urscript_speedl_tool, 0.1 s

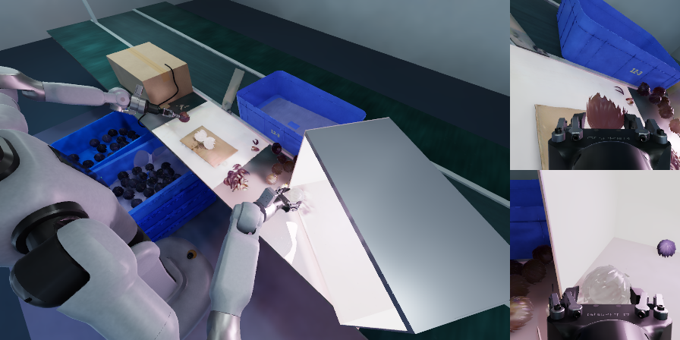R 178 737 406, 68 50 54, 62 -1 -78, 69. L -368 710 853, 88 47 13, 40 -57 -72, 53. Camera 872, 1 81 59, 100 -1 0

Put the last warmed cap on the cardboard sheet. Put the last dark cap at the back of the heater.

speedl(in_tool([-0.016, -0.257, -0.032, 0.52, 0.01, -0.31]), a=5) # right
rq_move(183) # right
speedl(in_tool([-0.026, 0.145, 0.039, -0.48, 0.02, -0.49]), a=5) # left
rq_move(224) # left
